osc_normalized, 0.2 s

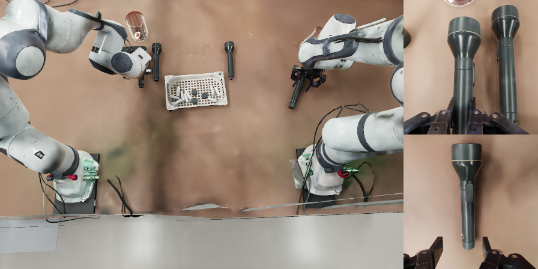R 314 -464 99, -17 8 -98, -40 -92 0, 56. L 441 266 42, 44 4 -90, 3 -100 -3, 21. Camera -232 -19 1112, 31 0 -95, -3 -100 -1

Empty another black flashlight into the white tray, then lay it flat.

[0.001, -0.003, -0.001, 0.000, 0.000, 0.000, -0.28, 0.000, -0.001, -0.035, 0.001, 0.007, -0.005, 0.99]
